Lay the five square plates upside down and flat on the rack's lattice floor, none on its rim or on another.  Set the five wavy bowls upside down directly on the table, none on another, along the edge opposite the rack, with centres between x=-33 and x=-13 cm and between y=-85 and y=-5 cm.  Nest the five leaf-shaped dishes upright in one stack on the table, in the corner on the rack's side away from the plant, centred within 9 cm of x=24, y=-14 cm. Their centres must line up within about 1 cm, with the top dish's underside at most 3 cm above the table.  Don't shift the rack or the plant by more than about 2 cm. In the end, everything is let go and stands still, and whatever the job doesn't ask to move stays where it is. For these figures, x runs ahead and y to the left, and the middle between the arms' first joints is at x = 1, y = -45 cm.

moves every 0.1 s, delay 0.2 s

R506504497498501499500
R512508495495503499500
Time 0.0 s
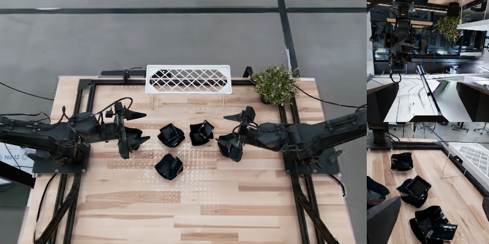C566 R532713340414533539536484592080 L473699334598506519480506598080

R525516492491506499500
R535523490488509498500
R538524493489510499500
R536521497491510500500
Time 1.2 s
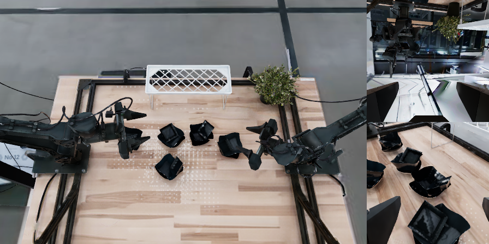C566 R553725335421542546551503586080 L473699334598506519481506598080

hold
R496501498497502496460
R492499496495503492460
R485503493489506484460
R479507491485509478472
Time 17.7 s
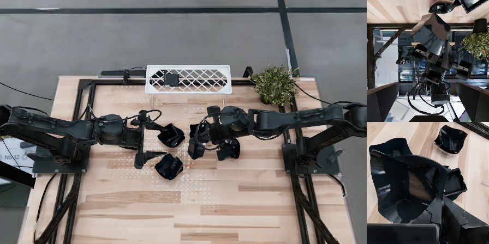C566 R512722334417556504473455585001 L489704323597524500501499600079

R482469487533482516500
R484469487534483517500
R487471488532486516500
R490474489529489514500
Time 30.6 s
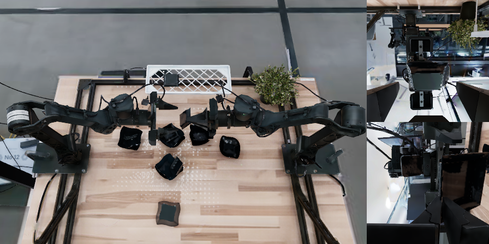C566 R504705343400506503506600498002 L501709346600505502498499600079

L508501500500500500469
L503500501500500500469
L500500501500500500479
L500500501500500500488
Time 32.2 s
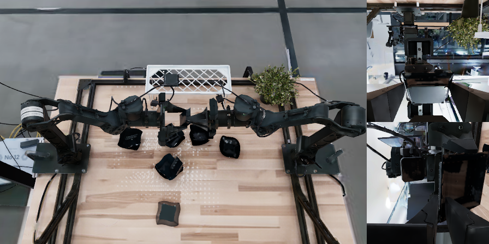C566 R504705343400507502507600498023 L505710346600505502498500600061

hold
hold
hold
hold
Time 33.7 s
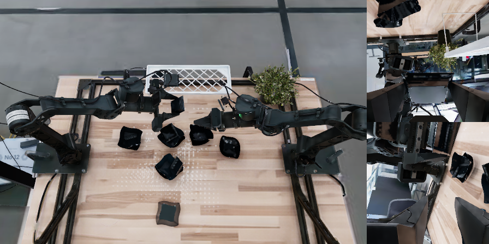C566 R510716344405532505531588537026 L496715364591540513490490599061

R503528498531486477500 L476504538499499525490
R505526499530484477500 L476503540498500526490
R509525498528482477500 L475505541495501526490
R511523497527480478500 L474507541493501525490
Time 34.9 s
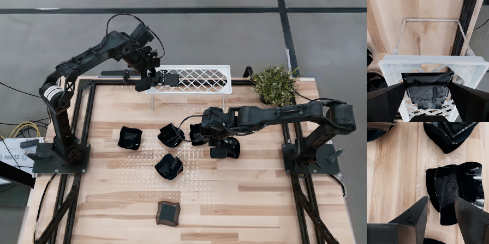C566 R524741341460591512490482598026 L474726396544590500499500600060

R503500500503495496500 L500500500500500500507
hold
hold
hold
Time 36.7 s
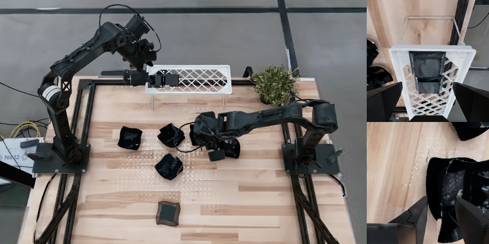C566 R521754343466593514480479596015 L472714396544590500499500600070

hold
hold
hold
hold
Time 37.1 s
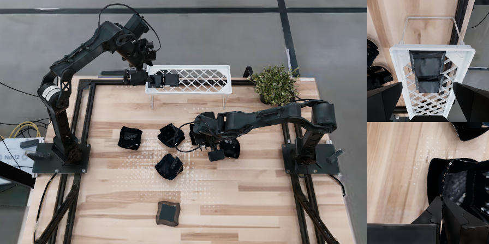C566 R521754343466593513480479596001 L472715396544590500499500600070

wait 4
R500493500 L506500495502500499510
R500486500 L512500490503500498510
R497475499498504503500 L523498477506500494506
R493468498496508506500 L532497467508500490500
R487471496491517513500 L537495454509501486500
R482479493488523518500 L536495445509501483500
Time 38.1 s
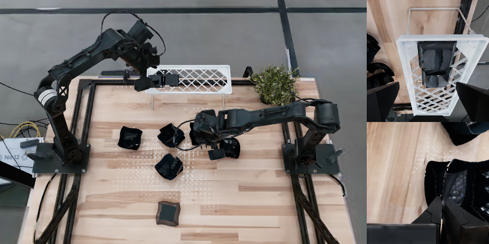C566 R520746343463592513485480597001 L480714387550586507500492600079

R480482491484526521500 L531493438507501480500
R480480491481527522500 L525492435504501478500
R481479491478526522500 L514490433500502477500
R482477490477525522500 L507490431498503476500
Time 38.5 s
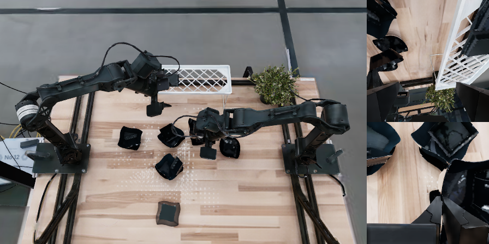C566 R513738340444582512522501597001 L493711364571569514498482598079

R483475490475523521500 L498490433494503475500
R485474490474521521500 L491490435492504475500
R488473490472519520500 L487492447491504479500
R490472489471518520500 L485493456491504483500
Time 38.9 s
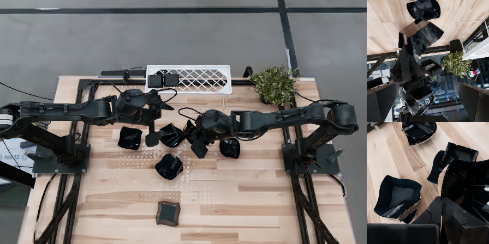C566 R506728336425565510546542579001 L493707336590542507497490599079

R492470489469516520500 L486496472493503489500
R493469489468514520500 L490496482494503492500
R497468489467511518500 L495499492497501496500
R499467489466510518500 L498501497
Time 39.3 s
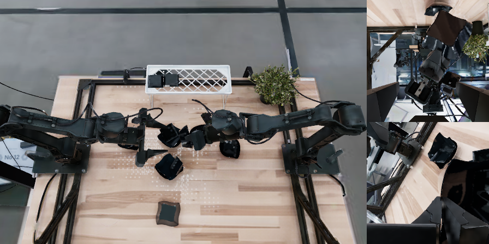C566 R502716332411544506543580542001 L488704324597526500500499600079

R500470490469507516500
R502472491472505514500
R503481495480503510500
R502487495486501507500
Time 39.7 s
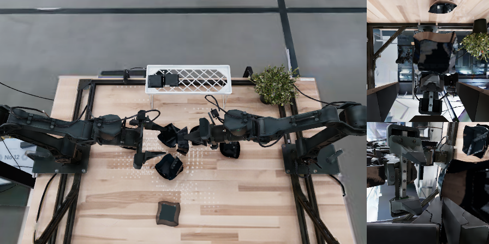C566 R502704328403524502524597499001 L488704323597524500500500600079

R501494498494501503500
R501498499
hold
hold
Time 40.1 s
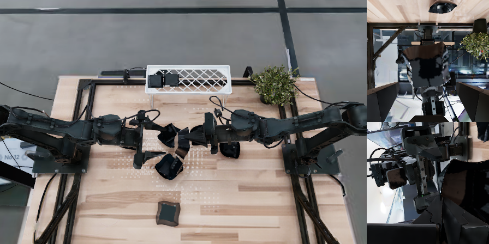C566 R502701326402518501518597487001 L488704323597524500500500600079

hold
L507500500
L514504499502500499500
L523506499
L528508500502500499500
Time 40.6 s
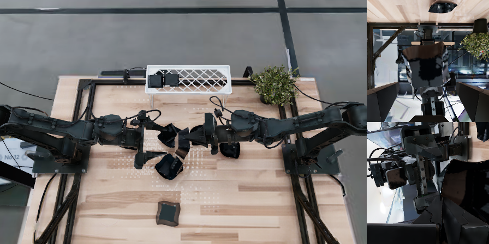C566 R502701326402518501518597487001 L490705323597524500500500600079

L524506500
L518504501
L509502501501500500477
L503501500500500500477
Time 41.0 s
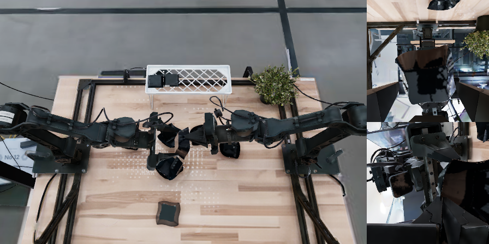C566 R502701326402518501518597487001 L500708322597523500500498600079

L500501500500499500485
L500500500500500500487
L500501500500500500487
L500501500500500500487
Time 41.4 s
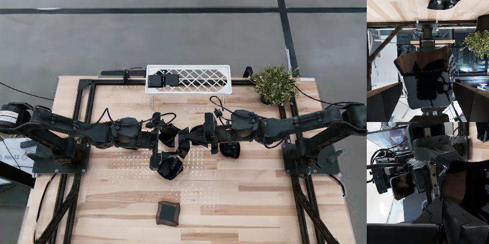C566 R502701326402518501518597487001 L500708322597523500500497600069

L500500501
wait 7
R500500501500500500530
R500500500500500500530
R500500500500499500522
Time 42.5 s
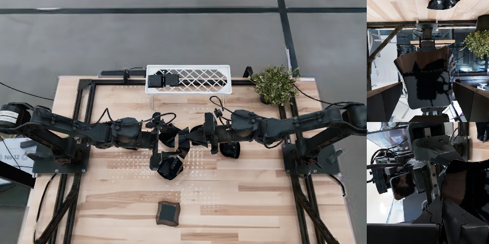C566 R502701326402518501518597487008 L500708322597523500500497600069

R500500501500500500505
hold
R500501499
R500500499
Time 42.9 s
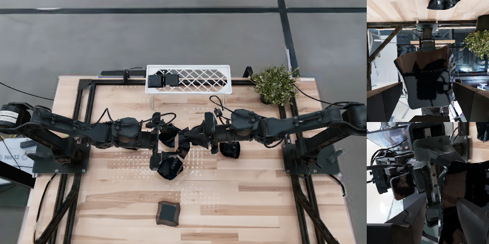C566 R502701326402518501518597487030 L500708322597523500500497600069

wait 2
R506498500 L493499500
R513497500 L486497499
R521501498503498500540 L486503491499502505490
R526504495505496499540 L489510485498504509490
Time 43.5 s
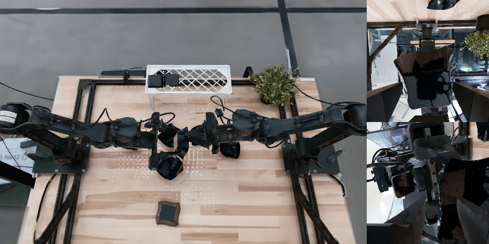C566 R504700326402518501518598487030 L498707323597523500500497600069

R522516486514489499538 L496522472497507515490
R515528479521484499519 L502532462496509521490
R511533475523481500508 L499540451496510527490
R511530476522482501500 L493544447497510530490
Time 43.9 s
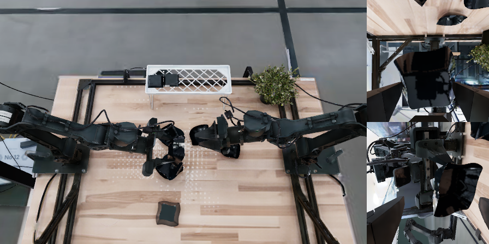C566 R513706321402520491519598506079 L496715312591541492508502600069

R509522483516487501500 L483544447500510531490
R506515488511491501500 L477542448501510532490
R503507495504496500500 L467540451504509533490
R501503498 L460537453507508533490
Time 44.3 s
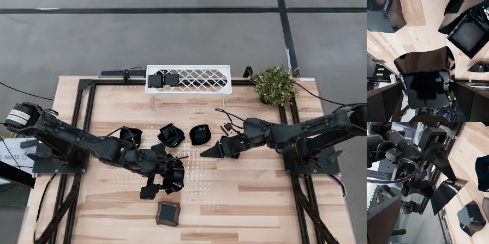C566 R516714314405522477515594532079 L490733292563575481519509598069

L452532460510508532490
L448527466512507531490
L454520475512505526490
L460516483511504521490
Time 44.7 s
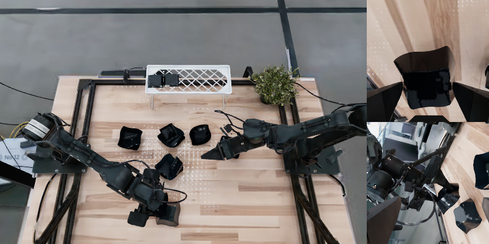C566 R516715313406523476514593533079 L471747275522597487526507596069

L477521490507503512490
L489527495504501506490
L496525498
L499519499
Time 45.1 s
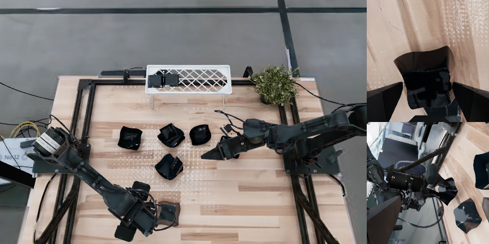C566 R516715313406523476514593533079 L460755270502600497529502596069

L500510499500500500514
L500504500500500500511
L500500500500500500509
hold
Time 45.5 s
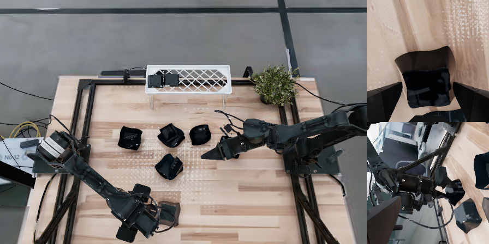C566 R516715313406523476514593533079 L460760270501600498529502596077

hold
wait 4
L500493500
L500486499
L503475501500498499500
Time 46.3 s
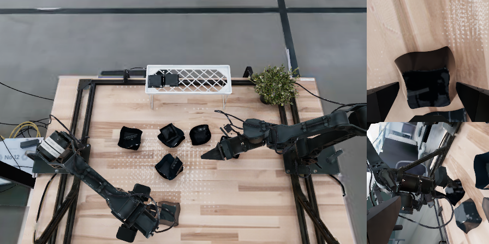C566 R516715313406523476514593533079 L460760270501600498529502596079

L505468504500496498500
L516473512500486494460
L525481519500478492460
L534489527500469489460
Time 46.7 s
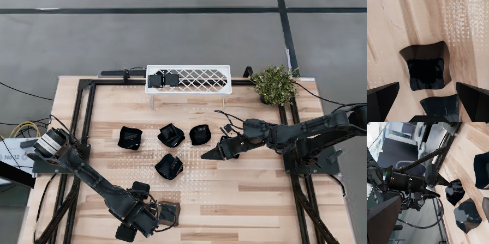C566 R516715313406523476514593533079 L462749272504600498522501598067

L539491531500465486472
L539492535499463485484
L537491537499464485494
L534490539498464485500
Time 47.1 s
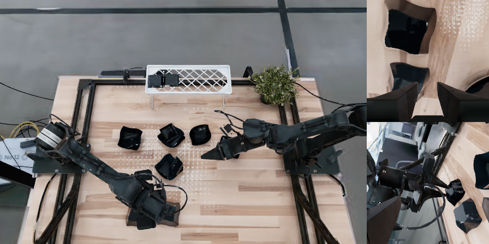C566 R516715313406523476514593533079 L478745284522597505475500597021

L532489540497464485500
L526489536497469486500
L521490533498474487500
L513493523498482491500
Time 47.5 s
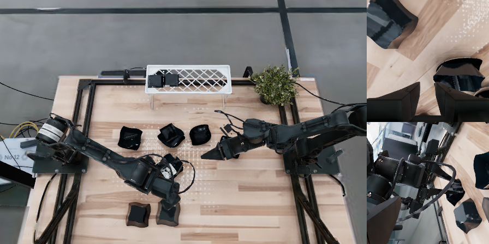C566 R516715313406523476514593533079 L491741300536592518434512574021

L508495515498488494500
L504497507499494497500
L501499502
hold
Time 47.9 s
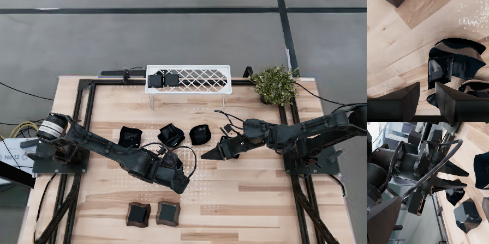C566 R516715313406523476514593533079 L495738307541588523423520560021

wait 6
L503506502501501501500
L506513505
L509521506
L512526508501501500500
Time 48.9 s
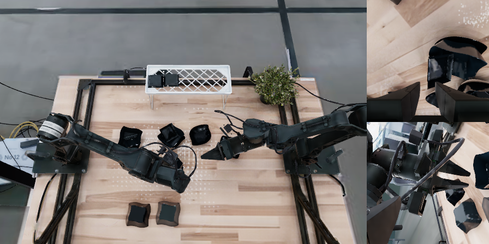C566 R516715313406523476514593533079 L495741308540588524423519561021

L510522506
L507516504
L504507501500500500479
L502503500500500500479
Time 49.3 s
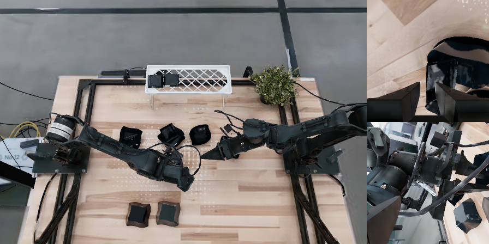C566 R516715313406523476514593533079 L499749311541588524423518562021

L501501500500500500490
L500500500
hold
hold
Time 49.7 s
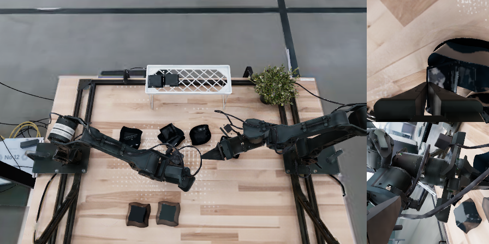C566 R516715313406523476514593533079 L499750311540588524423518561002

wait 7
R499499506506500503500 L500493500
R498499511512500505500 L501485500
R496498521523500508500 L507476504495497495499
R495496529531500511500 L512472508490493490499
R495495535537500512500 L522476517482490481499
R496495537540501511500 L529482523477487474499
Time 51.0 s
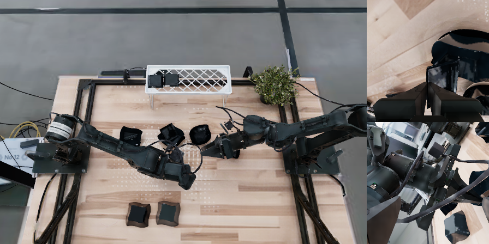C566 R515714321404519482505581558080 L502742312545587521422526557002

R498495538540502510500 L529480532476487469499
R499494537541503509500 L524473534476489467499
R501495534537503507500 L514464539478492465499
R502495529534503506500 L506457542480493464499
